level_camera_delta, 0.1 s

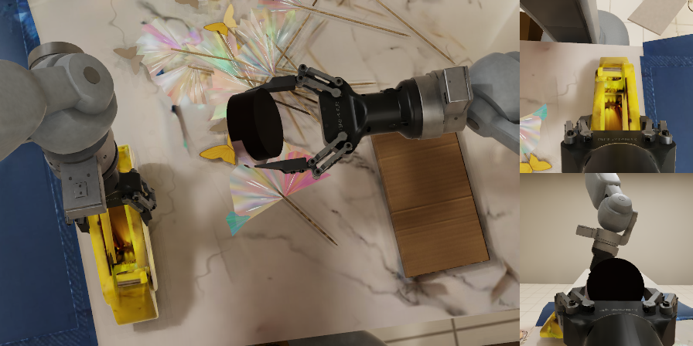R -7 950 238, -99 0 -13, -13 0 99, 87. L -181 1080 139, 6 95 -30, -98 0 -19, 66. Camera 1168, 0 98 19, 100 0 0

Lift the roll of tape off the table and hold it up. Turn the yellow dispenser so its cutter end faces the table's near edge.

R500500500500500500459 L501511502500500500459
